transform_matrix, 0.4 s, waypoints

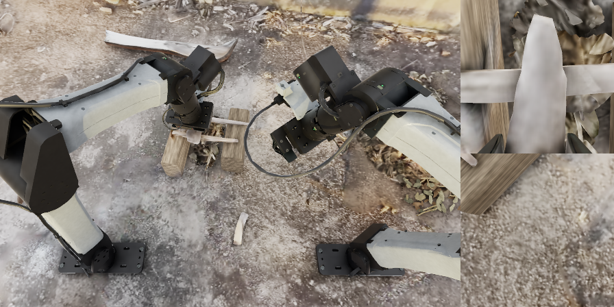R 231 -138 199, 32 23 -92, 60 -80 0, 97. L 315 92 113, 23 -4 -97, -18 -98 0, 34. Camera -80 -6 711, 46 1 -89, 1 -100 -1
right matrix: 0.738 0.597 0.315 0.231 0.548 -0.803 0.235 -0.138 0.393 -0.001 -0.919 0.199; gripper: 0.097
left matrix: 0.956 -0.180 0.233 0.315 -0.175 -0.984 -0.042 0.092 0.237 -0.001 -0.971 0.113; gripper: 0.034

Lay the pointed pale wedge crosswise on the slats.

right matrix: 0.737 0.597 0.316 0.231 0.548 -0.802 0.236 -0.138 0.394 0.000 -0.919 0.199; gripper: 0.098
left matrix: 0.955 -0.184 0.232 0.315 -0.180 -0.983 -0.041 0.093 0.236 -0.003 -0.972 0.113; gripper: 0.047
